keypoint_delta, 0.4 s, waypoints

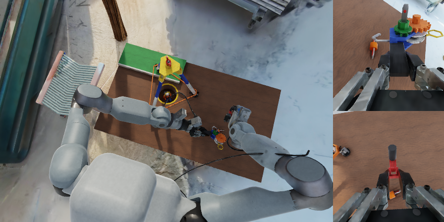R 335 1229 279, 9 88 46, 95 7 -31, 16. L 220 1283 190, 83 52 -19, 6 -41 -91, 24. Camera 1541, 0 97 24, 100 0 0

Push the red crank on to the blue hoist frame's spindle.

R463485455504506486474505496 L500500500499510522501490478
